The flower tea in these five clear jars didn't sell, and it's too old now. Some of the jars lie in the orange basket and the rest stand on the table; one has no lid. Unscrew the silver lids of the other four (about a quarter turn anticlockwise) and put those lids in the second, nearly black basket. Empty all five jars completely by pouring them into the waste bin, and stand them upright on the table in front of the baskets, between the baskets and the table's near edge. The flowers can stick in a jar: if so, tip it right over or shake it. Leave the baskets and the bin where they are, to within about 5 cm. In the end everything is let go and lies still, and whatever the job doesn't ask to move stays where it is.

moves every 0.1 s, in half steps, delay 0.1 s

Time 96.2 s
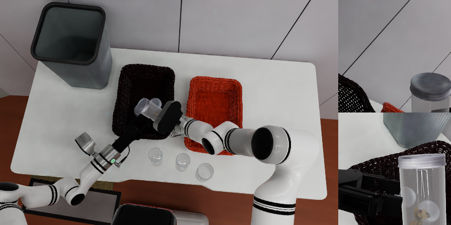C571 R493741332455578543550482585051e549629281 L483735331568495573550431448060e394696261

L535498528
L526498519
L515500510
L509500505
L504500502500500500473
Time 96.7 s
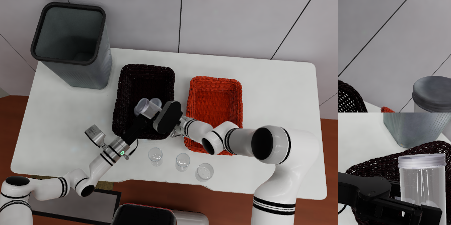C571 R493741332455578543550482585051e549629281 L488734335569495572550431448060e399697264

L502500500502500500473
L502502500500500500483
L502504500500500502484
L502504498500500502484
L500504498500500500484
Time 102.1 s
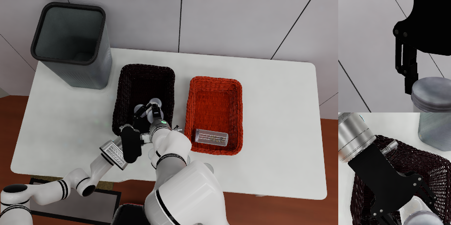C571 R488725328486583554471444578053e502610255 L489734336569495572564550442051e399700259

R498500500516412442490
R500500498514410440490
R500496496510440461490
R500492496506470481490
R502480486501486492490
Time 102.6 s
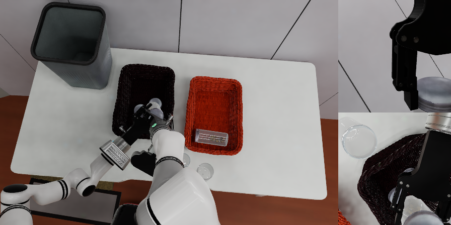C571 R489724327486582555414463535053e500610252 L489734335569494572565550442051e399700259

R504466477
R502474484
R496488496
hold
hold
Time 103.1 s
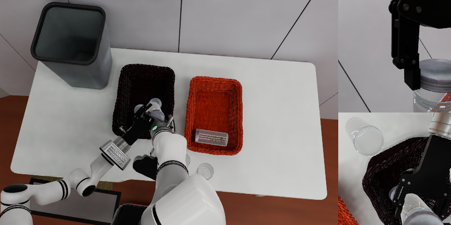C571 R489720324486583554413464534053e502606250 L489734335569494572565550442051e398699260

hold
L484492522503496506490
L471482543505494510490
L462470554507494509490
L463468552507496511490
R491522507498496500490 L465462550507496513490
R484544516496492500490 L465458548510494515490
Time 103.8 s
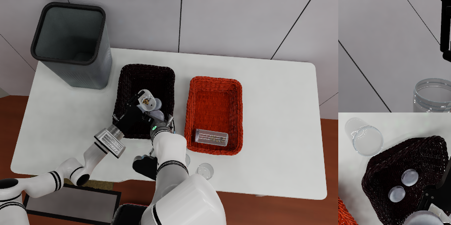C571 R488721325485583554413463532053e502608252 L481727348566497575562558448051e394694262

R484562516492490501490 L467454544509492513490
R483564514492488503490 L468452540507492513490
R484564516492490503490 L470448535505494513490
R484564516490490501490 L468448536505492513490
R486564516490490501490 L467448534508492515490
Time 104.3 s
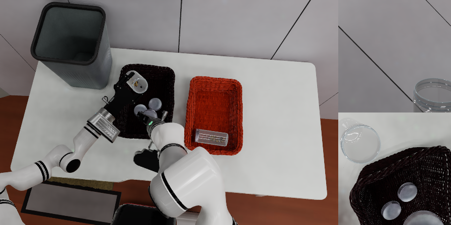C571 R481736330478586547410464524053e507619265 L473714359560499580558570457051e387688264

R490562517492492503490 L467450530505492513490
R488564515492490503490 L465448530505490513490e482492484
R485566514492490501490 L467448530505490513490e486494485
R492566515492492501490 L467454528505492513490
R491568511490492503490 L465454528505492513490
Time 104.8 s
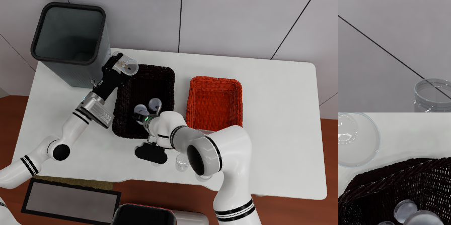C571 R476749334472587540408463516054e521633279 L465701366554501584552579466051e383684262

R492570505488494503490 L459452533505490513490
R492572497488496501490 L457450533507490513490
R484568484486492503490 L450456536510488515490
R477562476486488503490 L446466536508488515490
R488552483490496503490 L442474537506488515490
